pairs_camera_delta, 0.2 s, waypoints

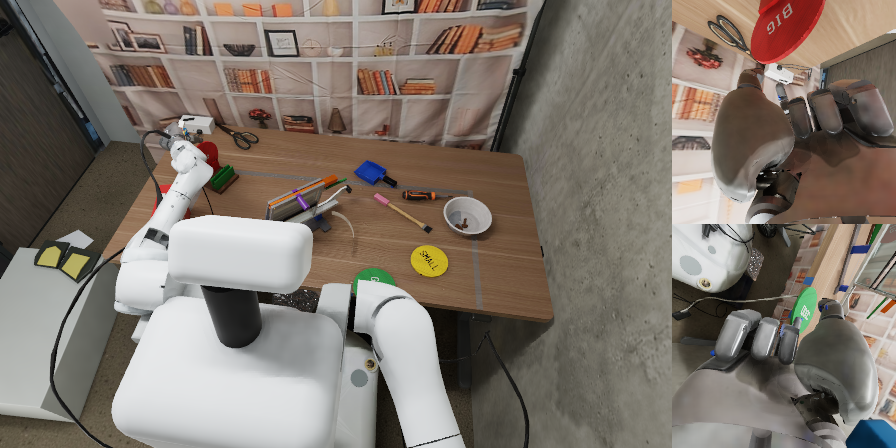R 131 261 1119, -74 -20 64, -63 -14 -76, 37, tips -66 -143 231, -62 -191 232, -31 -148 132, -10 -150 128, 9 -157 121. L -499 -298 1379, 18 12 98, -91 -36 21, 25, tips -58 152 217, -58 188 218, -28 156 122, -8 158 118, 12 163 109. Camera 1106, 0 -61 -79

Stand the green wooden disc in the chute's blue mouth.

R: position x=+0 y=+7 z=+5 rotation rx=-2.6 ry=-2.9 rz=+8.5 grip=-3 thumb thumb_x=+0 thumb_y=-1 thumb_z=+0 index index_x=+0 index_y=+1 index_z=+0 ring ring_x=+0 ring_y=+0 ring_z=+0 | L: rotation rx=+0.0 ry=+0.1 rz=+0.0 grip=+3 index index_x=+0 index_y=+0 index_z=+0 middle middle_x=+0 middle_y=+0 middle_z=+0
